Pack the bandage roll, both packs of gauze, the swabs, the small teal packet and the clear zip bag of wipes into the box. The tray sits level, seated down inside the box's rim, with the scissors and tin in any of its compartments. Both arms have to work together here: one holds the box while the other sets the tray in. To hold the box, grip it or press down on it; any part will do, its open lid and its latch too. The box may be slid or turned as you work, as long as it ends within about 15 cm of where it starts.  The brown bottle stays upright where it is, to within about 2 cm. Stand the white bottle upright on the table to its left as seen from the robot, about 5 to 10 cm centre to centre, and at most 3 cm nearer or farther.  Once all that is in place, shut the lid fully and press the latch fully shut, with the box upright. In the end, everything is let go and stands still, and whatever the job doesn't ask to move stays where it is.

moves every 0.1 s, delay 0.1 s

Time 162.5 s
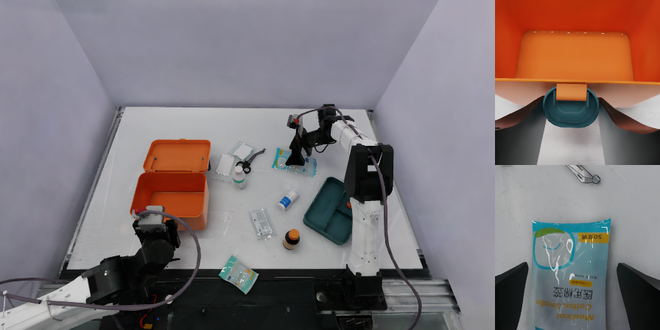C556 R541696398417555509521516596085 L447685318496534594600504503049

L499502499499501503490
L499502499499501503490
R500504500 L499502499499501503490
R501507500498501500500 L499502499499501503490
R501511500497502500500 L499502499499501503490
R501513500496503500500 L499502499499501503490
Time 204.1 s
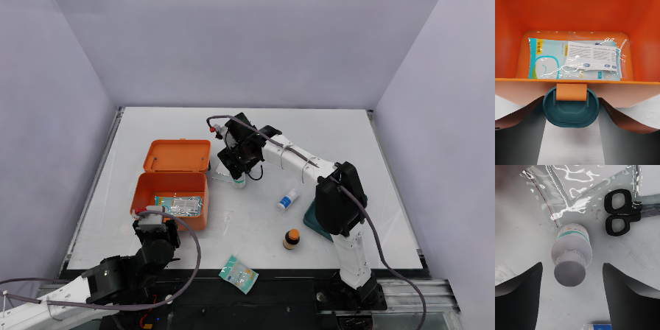C556 R493685372459586532567505574056 L447685318496534594600504503049

R495490506504500503500 L499502499
R495489506504500503500 L499502499
R496489505503500503500 L499502499
R496489505503500502500 L499502499
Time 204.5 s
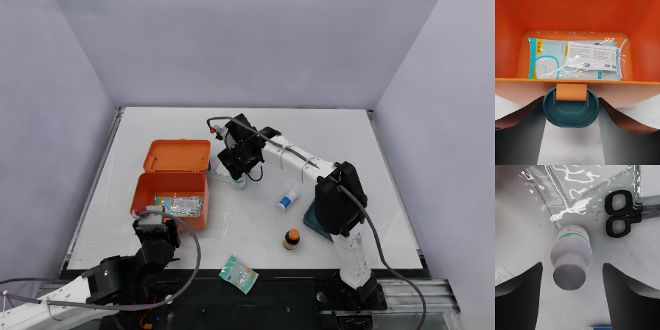C556 R493685372459585532567505574056 L447685318496534594600504503049

R496490504503500502500 L499502499
R496490503503500502460 L499502499
R497490504503500502460 L498502499
R497491503502500502460 L499502499
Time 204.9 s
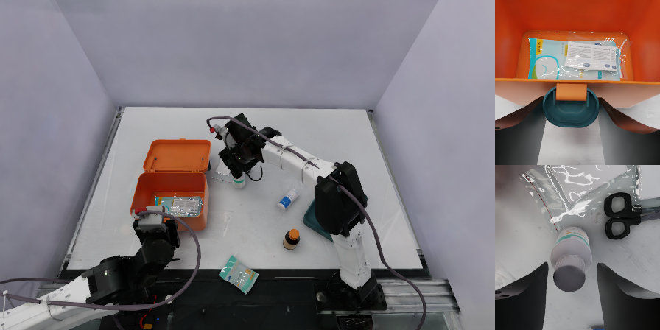C556 R492685373458584533567505574027 L447685318496534594600504503049

R499492502502500501474 L499502499
R499493502502500501474 L499502499
R499493502502500501474 L499502499
R499493501 L499502499
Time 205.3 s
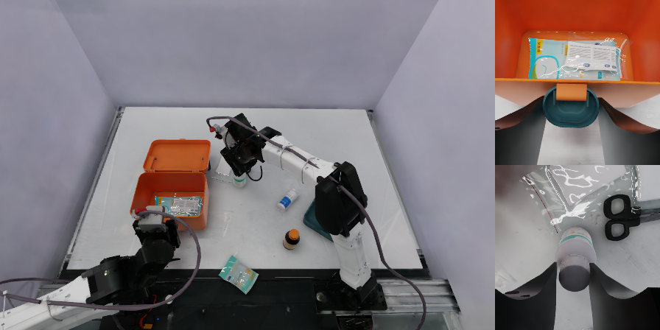C556 R492685373458584533567504574027 L447685318496534594600504503049

R499493501 L499502499
R498493501 L499502499
R499493501 L499502499
R499494501 L499502499
R499495501 L499502499
R499497501 L499502499
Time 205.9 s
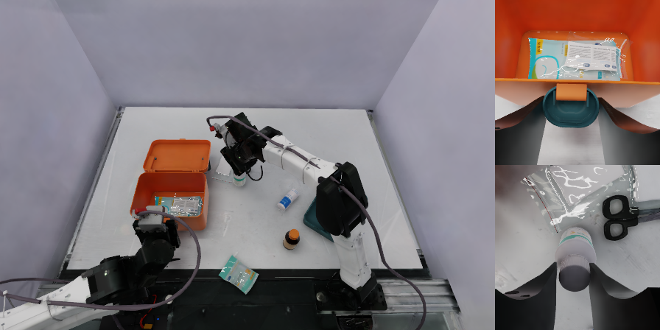C556 R492683373457584534568504574027 L447685318496534594600504503049

L499502499
L498502499
L499502499
L499502499
L499502499499501503490
L499502499
L499502499
R500502500 L499502499
R500502500 L499502499
R500502500 L498502499
R500502500 L499502499
R500503499 L499502499499501503490
R500503499 L499502499
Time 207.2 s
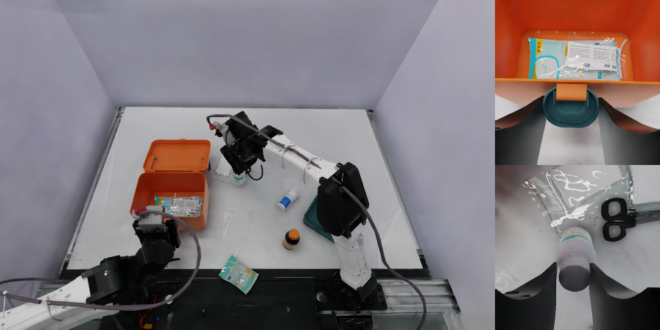C556 R492682373457583535567504574027 L447685318496534594600504503049

R500503499 L499502499
R500503499 L499502499
R500503499 L499502499
R500503499 L499502499
R500503499 L499502499
R500486498 L499502499
R501470498 L499502499
R506466484 L499502499
R512472470 L499502499
R520485454496500497490 L499502499
R523491447495501497490 L499502499
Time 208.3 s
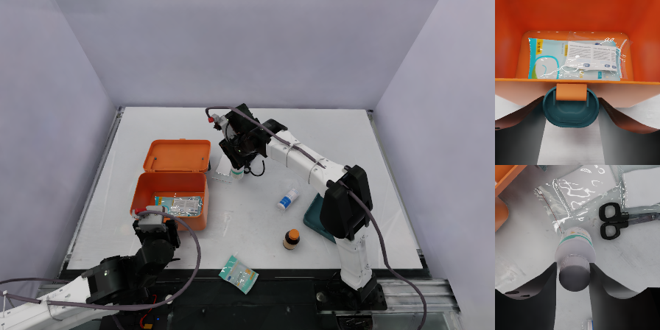C556 R492672369455581537566503575027 L447685318496534594600504503049

R523494448497502498490 L499502499
R523498450497502498490 L499502499
R522501452498503499490 L499502499
R520500455499503500490 L499502499
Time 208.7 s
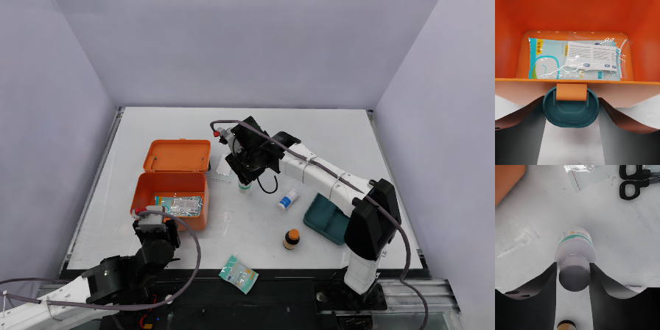C556 R498670355456583534565503576027 L447685318496534594600504503049

R519500456499503500490 L499502499
R519499457500503500490 L499502499
R519500457500503500490 L499502499
R520503457499504499490 L499502499
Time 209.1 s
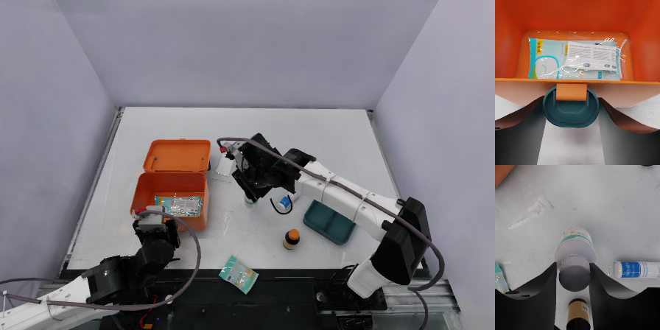C556 R503668341455583534565504576027 L447685318496534594600504503049

R521504456499504499490 L499502499
R521505456498504498490 L499502499
R523507455498504498490 L499502499
R523512459497505497490 L499502499
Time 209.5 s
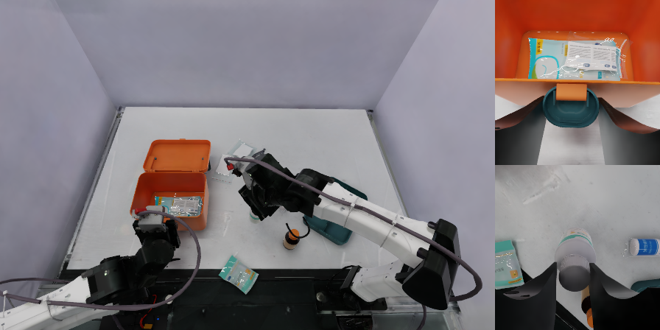C556 R507666328453581536564504577027 L447685318496534594600504503049

R524519463497505496490 L499502499
R521529475497506495490 L499502499
R517536485497505494490 L499502499
R511536495497505495490 L499502499
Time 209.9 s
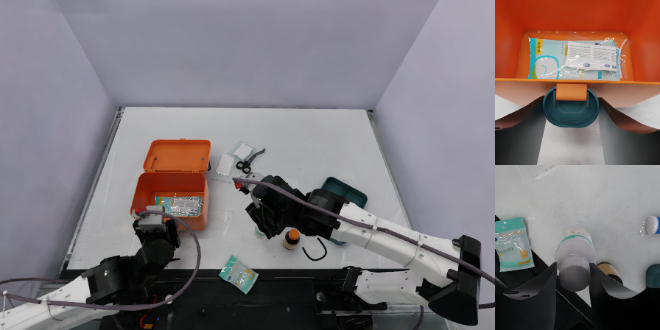C556 R512668317453581535564504576027 L447685318496534594600504503049

R506532500499504497490 L498502499
R503526502500504499490 L498502499
R502523502500503499490 L499502499
R503521501499503498490 L499502499499501503490
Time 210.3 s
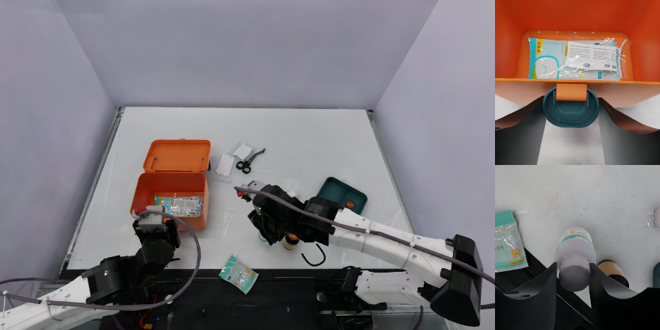C556 R513676316455582535566504575027 L447685318496534594600504503049

R503520501499503498490 L499502499499501503490
R503522500499503498490 L499502499
R505526500499503497490 L499502499
R505523499499503497490 L499502499
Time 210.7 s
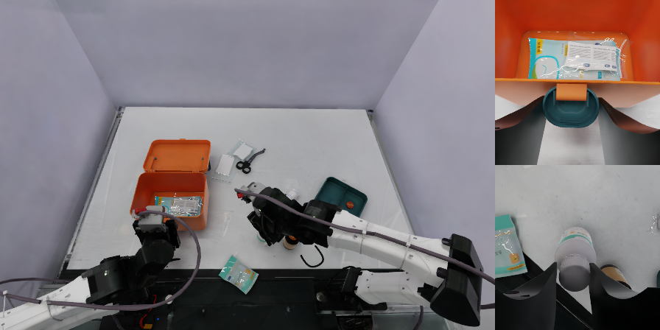C556 R513679317454581536566504575027 L447685318496534594600504503049

R505518500499502497490 L499502499
R504514500499502497514 L499502499
R505513500498502497513 L499502499
R506514499498502496512 L499502499
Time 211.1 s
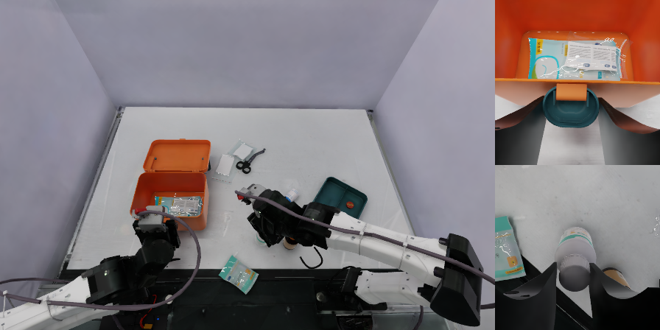C556 R512680317453581536566504575032 L447685318496534594600504503049

R507515498498502495500 L498502499
R508515498497502495500 L499502499
R508512497498502496500 L499502499
R505506498498501497500 L499502499
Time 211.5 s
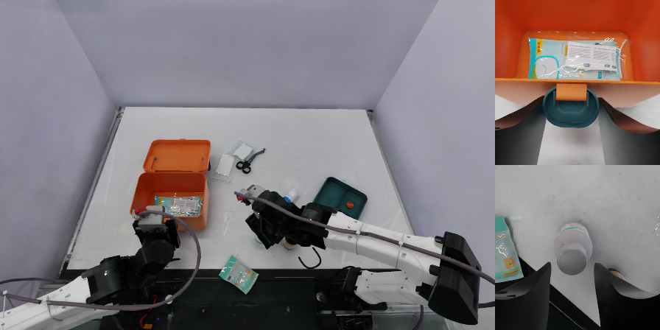C556 R513682317455582536567504574039 L447685318496534594600504503049

R503488499 L499502499
R501472500 L499502499
R498458497500500500540 L499502499
R494447496501500502540 L498502499
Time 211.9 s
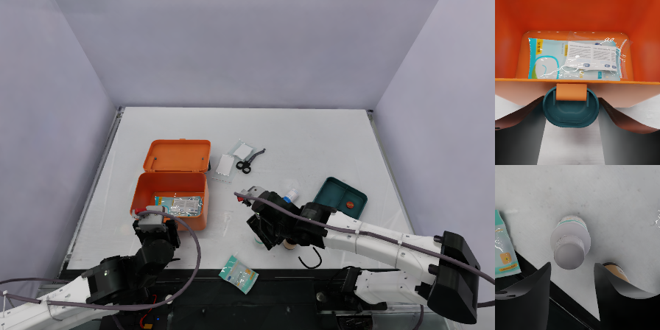C556 R514681316457583535567503574044 L447685318496534594600504503049

R487459483502498502536 L498502499
R483472471502496502509 L499502499
R479482464502494502506 L499502499
R479495467502495503500 L499502499
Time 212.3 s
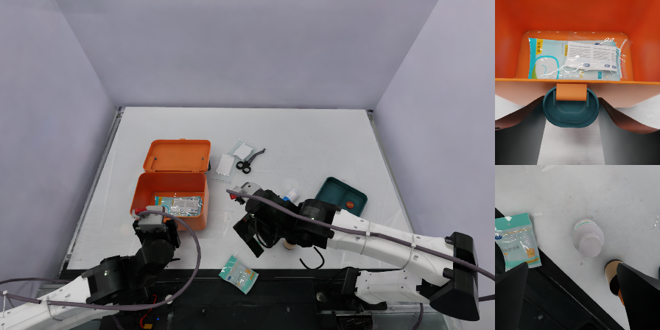C556 R508671309454582534563503578085 L447685318496534594600504503049

R477503473503497505500 L499502499
R475512476504498506500 L498502499
R475524477504498506500 L499502499
R476530479504498505500 L499502499499501503490
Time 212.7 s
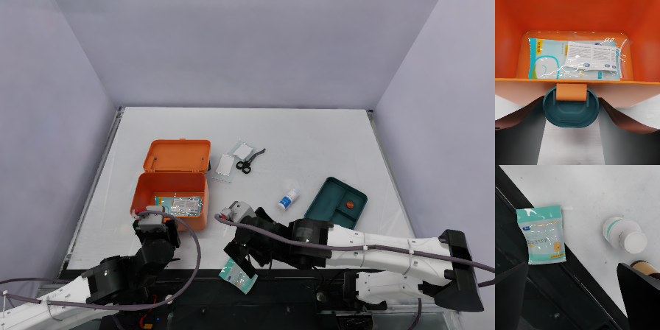C556 R502673300449580533558503581085 L447685318496534594600504503049

R475528482504498506500 L499502499
R478515490504499507500 L499502499
R481513495503499508500 L499502499
R485512498503499508500 L499502499
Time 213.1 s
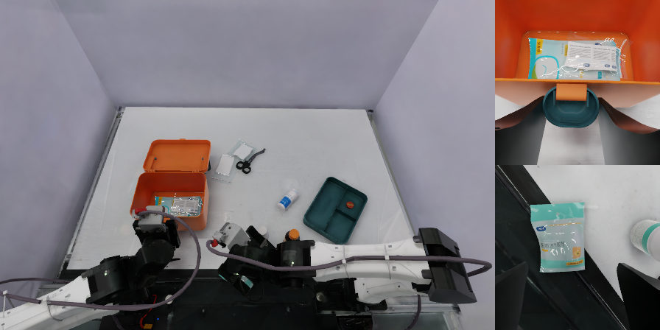C556 R498683293447579533555502584085 L447685318496534594600504503049

R488515498503499506500 L499502499
R490515497503498505500 L499502499
R489510498503498505500 L499502499
R490507499502498505500 L499502499
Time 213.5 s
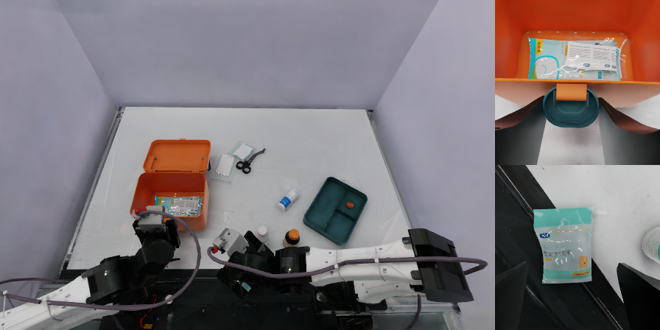C556 R496690292444576533554502584085 L447685318496534594600504503049

R490505499502498505500 L499502499
R492505499502498504500 L499502499
R494503499502498503500 L499502499
R495503500502498502500 L499502499
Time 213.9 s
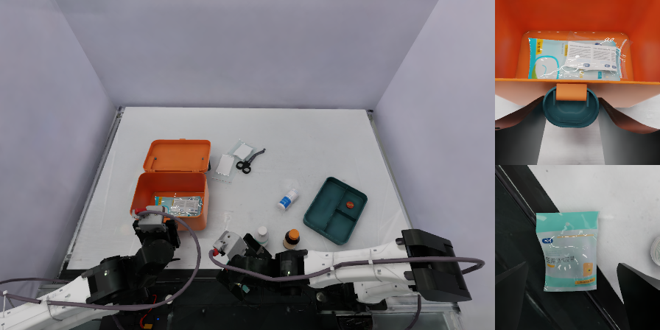C556 R495692291442574533553504585085 L447685318496534594600504503049

R495504500502498502500 L499502499
R496504500502498501500 L499502499
R497503500502498501500 L499502499
R497500500502498501500 L498502499
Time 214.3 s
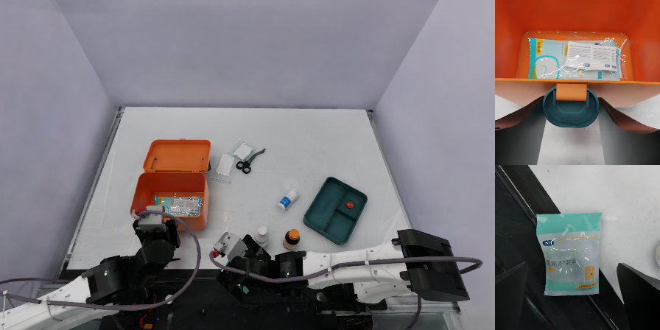C556 R495693291441574533553504585085 L447685318496534594600504503049

R497498500502498501500 L499502499
R498498500 L499502499
R498498500 L499502499
R498498501 L499502499499501503490
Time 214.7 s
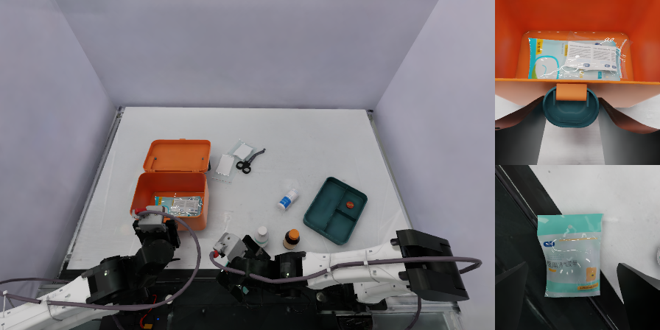C556 R494694291441573533553504585085 L447685318496534594600504503049

L499502499499501503490
L499502499
L499502499
L499501499
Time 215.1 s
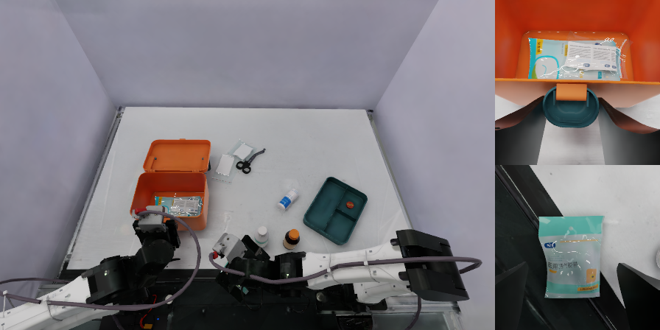C556 R494693291440573533552503586085 L447685318496534594600504503049

R500509500 L498502499
R500516500 L499502499
R501521500 L499502499
R500520499 L499502499499501503490
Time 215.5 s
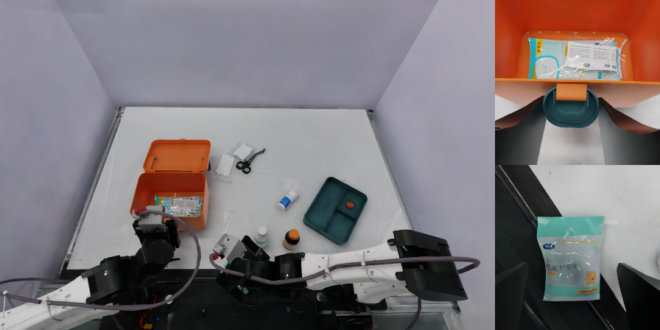C556 R494696291440573533551503586085 L447685318496534594600504503049

R498514499 L499502499
R496508500 L499502499
R496507500 L498502499
R497507500 L499502499
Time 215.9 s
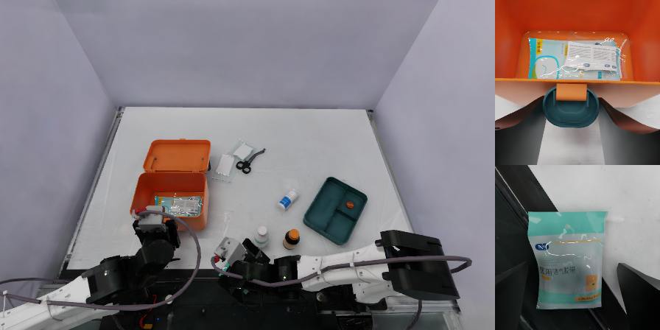C556 R495701291441573533551502586085 L447685318496534594600504503049

R498509499 L499502499
R499510499 L499502499
R500508499 L498502499
R501508499 L499502499
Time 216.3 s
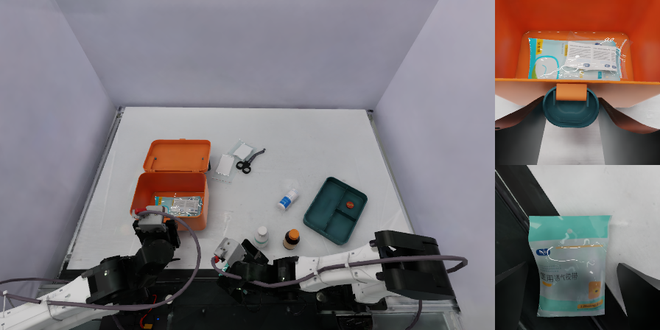C556 R494702291439572534551503586085 L447685318496534594600504503049

R504509499 L499502499
R505509499 L499502499
R506509499499500497500 L499502499
R507509499499500497500 L499502499
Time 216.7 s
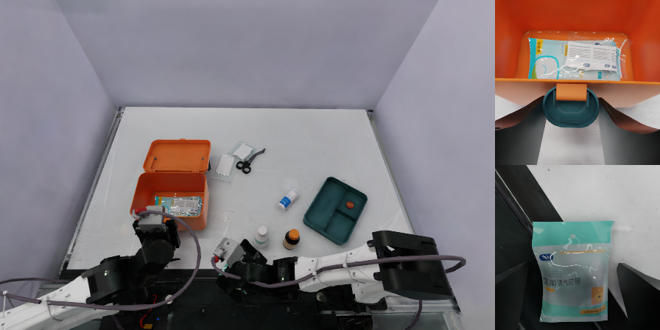C556 R493702291437570534551504586085 L447685318496534594600504503049

R507509499499500496500 L498502499
R508509499499500496500 L499502499
R508509499499500496500 L499502499
R508509498499500496462 L499502499
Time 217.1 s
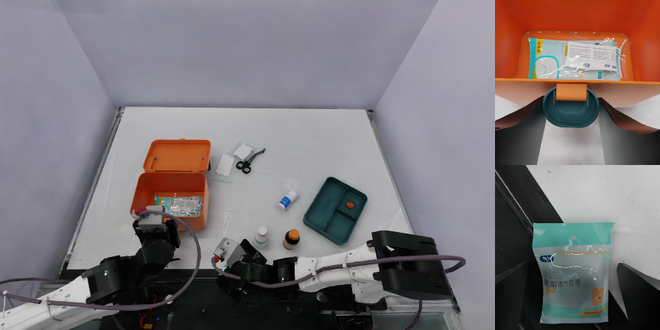C556 R492702291437570534551504586085 L447685318496534594600504503049

R508509498499500496462 L499502499
R509509498499500495473 L498502499
R509509498499500495486 L499502499
R509509498499500495486 L499502499
